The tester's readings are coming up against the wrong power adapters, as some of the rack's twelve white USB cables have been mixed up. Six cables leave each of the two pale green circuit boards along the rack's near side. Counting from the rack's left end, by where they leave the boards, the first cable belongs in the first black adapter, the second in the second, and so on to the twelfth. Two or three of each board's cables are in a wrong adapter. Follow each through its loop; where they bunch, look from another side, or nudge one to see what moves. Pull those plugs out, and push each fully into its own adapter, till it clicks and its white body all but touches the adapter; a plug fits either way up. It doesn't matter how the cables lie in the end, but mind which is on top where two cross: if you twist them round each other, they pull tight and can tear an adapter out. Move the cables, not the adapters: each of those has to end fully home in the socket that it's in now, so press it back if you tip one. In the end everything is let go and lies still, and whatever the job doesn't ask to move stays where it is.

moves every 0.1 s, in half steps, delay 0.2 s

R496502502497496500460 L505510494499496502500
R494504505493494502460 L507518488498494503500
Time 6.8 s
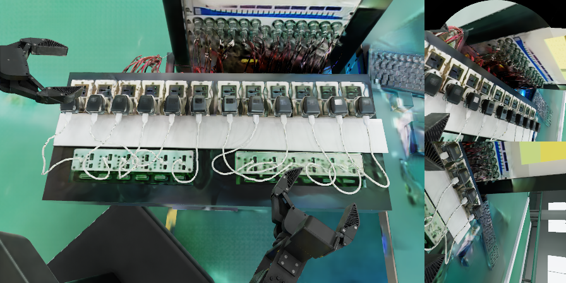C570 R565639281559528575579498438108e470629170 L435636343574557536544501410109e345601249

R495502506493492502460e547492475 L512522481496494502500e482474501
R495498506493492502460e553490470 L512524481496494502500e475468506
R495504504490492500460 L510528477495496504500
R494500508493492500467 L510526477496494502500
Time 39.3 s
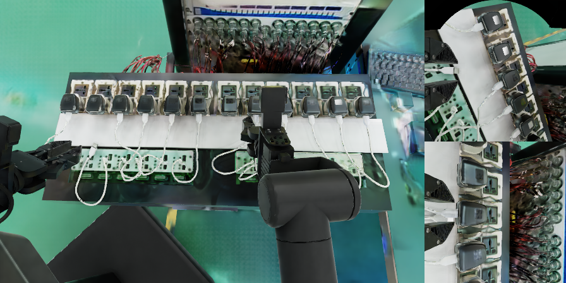C570 R535666325500574567600500501029e533608202 L423661306528574561591500458027e328577268

R496512505 L490518490e497494513
R498512506 L490516493500504500500
R499510504 L493516490
R498508503 L496512492
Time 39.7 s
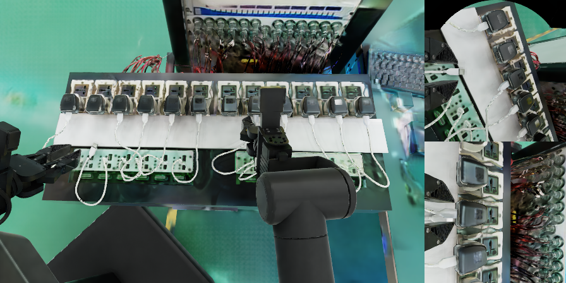C570 R535668326500574567600500501029e532609203 L422664305530574560590500456027e327576269

L498510496
L500510500
L500512500
L501512498
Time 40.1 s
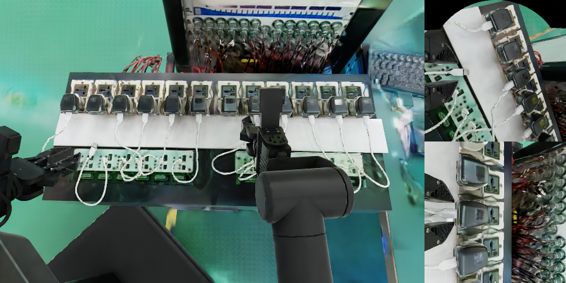C570 R534669326500574567600500501029e532609203 L421666304530574560589500455027e327576269

L501510498
L501510498e501508506
L501512498
L501512498
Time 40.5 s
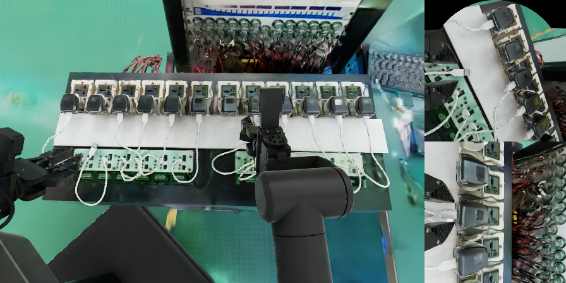C570 R534669326499574567600500501029e532609203 L421668304530574560589500455027e328578269

L500512500
L501510498
L501510498
L501512498
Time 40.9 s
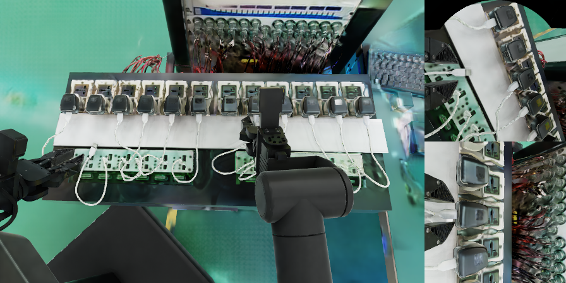C570 R534669326499574567600500501029e532609203 L421670304530574560589500455027e328579270

L500508500
hold
hold
hold
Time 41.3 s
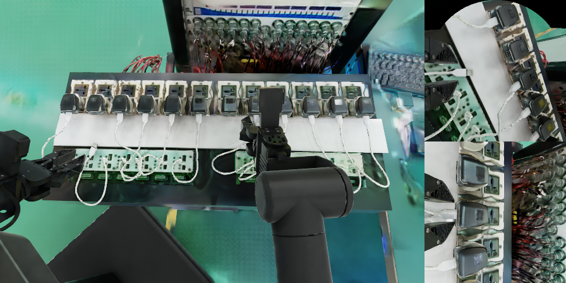C570 R534669327499574567600500501029e532609203 L421672304530574560589500455027e328581269

hold
L505512504498502503500
L507522510495504504500
L509522517
L508520516498502503500
L509522514
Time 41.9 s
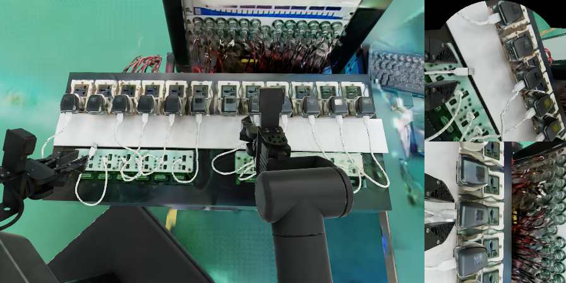C570 R534669327499574567600500501029e532609203 L422675305530576558589500454027e329583270

L510518520
L508516516
L507516513
L507516513
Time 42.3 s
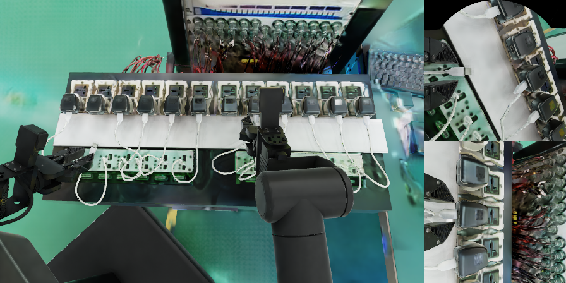C570 R534669327499574567600500501029e532609203 L423679308529577556588501453027e330587271

R500500500500500500470 L503510510501500498473
R500500500500500500470 L502502504501500498473
R500500500500500500479 L500500500502500501482
R503498500498500499486 L498500499500500503487
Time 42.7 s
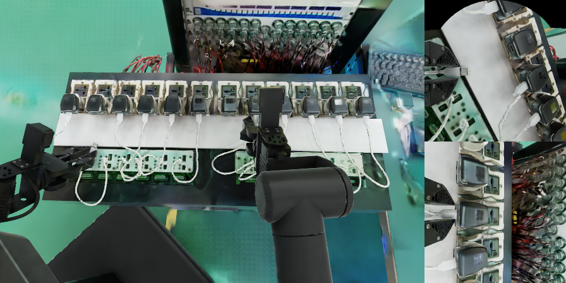C570 R534669327499574567600500501018e532609203 L425681310530577557588500453017e331589272

R503498500498500499486 L500500500500500500487
R502498501500500500486 L500500500500500500487
R501500496 L498490499
R502500491 L498478496
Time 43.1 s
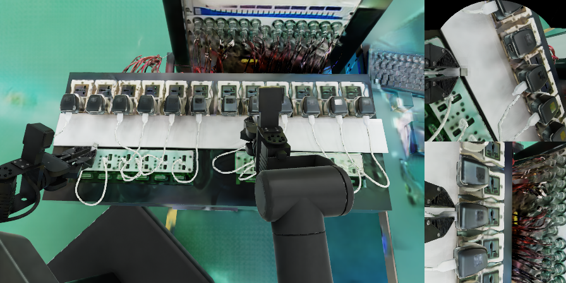C570 R534669327499574567600500501014e532609203 L425681310530577557588500453014e331589271

R501500488 L501468496
R501500488 L501468496
R503500490 L501476496
R501498486 L501482506492490501490
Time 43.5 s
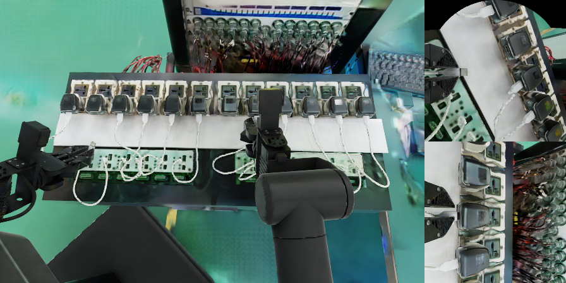C570 R534669325499574567600500501014e532609202 L425677309529577557588501453014e331588272

R500498480 L502482517485478503490
R501500478 L511480531486474502490e519536479
R501500478 L513484535487476500490
R499502484 L510488530492482501490
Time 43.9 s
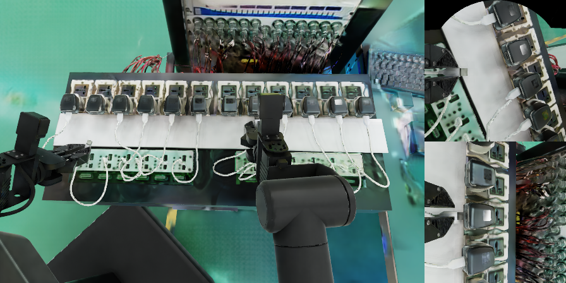C570 R534669323499574567600500501014e533609200 L424675310521582553593500462014e331589271

R487498490 L511488526496488499490
R475492496500502500490 L508492519496490499490
R470492497 L505492519494488501490
R466492499 L507492518494488501490
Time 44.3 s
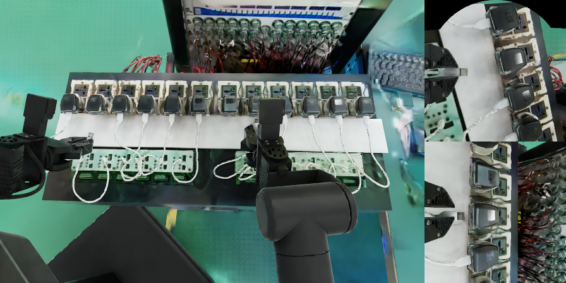C570 R534668320500574567600499501014e533609197 L425673314514586549596499474014e335595269

R467492497 L510492520496490499490
R473492499500500500490 L508494516496492499490
R474498498500502500490 L503496515497492500490e516522489
R474504498 L503496512497492500490e518522486
